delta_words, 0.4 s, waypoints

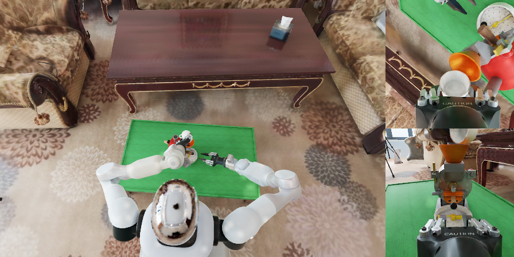R 89 1342 570, -86 35 37, 40 0 92, 35. L -10 1173 634, 19 61 77, -78 57 -26, 60. Camera 1651, 2 86 51, 100 -2 0

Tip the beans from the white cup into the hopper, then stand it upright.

R right 0 close 1 L left 4 up 10 away 16 tipnear 17 tipright 5 close 41
